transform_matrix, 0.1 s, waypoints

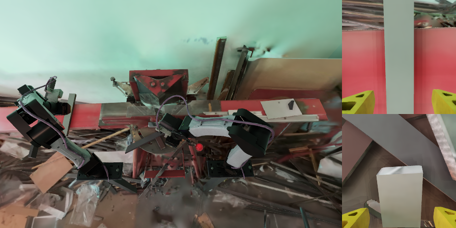R 160 -40 32, 23 25 -94, 90 -42 11, 55. L 306 535 72, 40 -2 -92, 0 -100 2, 50. Camera -183 -44 919, 47 1 -88, -2 -100 -2
right matrix: 0.366 0.900 0.234 0.160 0.872 -0.420 0.250 -0.040 0.324 0.113 -0.939 0.032; gripper: 0.055
left matrix: 0.916 0.005 0.401 0.306 0.012 -1.000 -0.016 0.535 0.401 0.020 -0.916 0.072; gripper: 0.050

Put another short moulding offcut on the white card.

right matrix: 0.360 0.906 0.222 0.162 0.874 -0.410 0.259 -0.036 0.326 0.101 -0.940 0.020; gripper: 0.044
left matrix: 0.911 -0.009 0.412 0.275 0.039 -0.993 -0.109 0.485 0.411 0.116 -0.904 0.122
